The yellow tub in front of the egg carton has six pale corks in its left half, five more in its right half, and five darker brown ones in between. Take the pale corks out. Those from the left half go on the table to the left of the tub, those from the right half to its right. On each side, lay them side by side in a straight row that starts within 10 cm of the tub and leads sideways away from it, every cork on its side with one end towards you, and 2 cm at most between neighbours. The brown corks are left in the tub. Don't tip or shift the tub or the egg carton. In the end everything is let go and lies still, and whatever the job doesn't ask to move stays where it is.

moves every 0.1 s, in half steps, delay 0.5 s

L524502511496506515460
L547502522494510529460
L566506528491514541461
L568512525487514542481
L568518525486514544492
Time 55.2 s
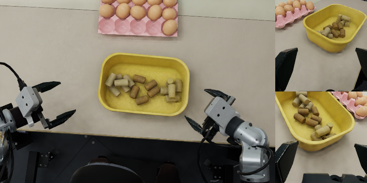C575 R535700293437553557559485579082e561683225 L453695301583532546550495413082e417688236

L568524523484514545500
L559532516482512545500
L546540514480510547500
L532542514482510547500
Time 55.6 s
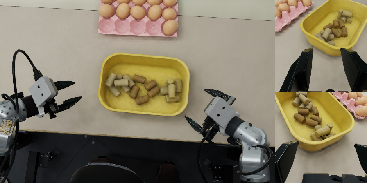C575 R535700293437553557559485579082e561683225 L461694306579546541544503410035e416685245

L524540515484510548500
L516538512486510548500
L511534511488510548500
L506530511490510546500
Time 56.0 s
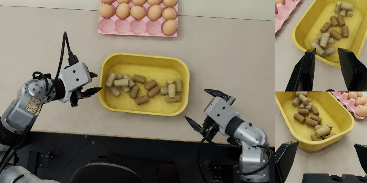C575 R535700293437553557559485579082e561683225 L474694310569566530533508406031e420677263

L504524512490510546500
L502518512492510545500
L500514512492510545500
L495508511496504531500
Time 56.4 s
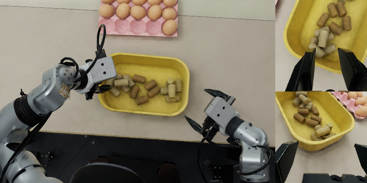C575 R535700293437553557559485579082e561683225 L480699313551584519522508403031e429670276

L496508513498506531500
L500504514499508534500
L506500517501508526500
L500502518504500514500
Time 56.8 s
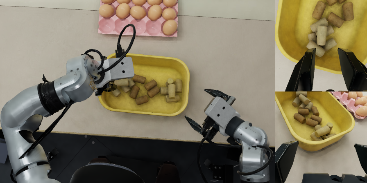C575 R535700293437553557559485579082e561683225 L483703313529595509511506401031e438663283

L498496516504496503500
L504492514
L502490512
L504488512506500499500
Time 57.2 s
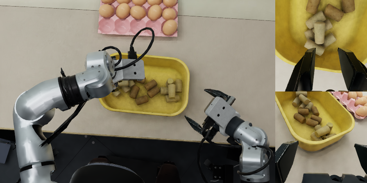C575 R535700293437553557559485579082e561683225 L484705313511599503503503400031e446658285

L503488510506500499500
L503488510506500499500
L503490510
L503490508
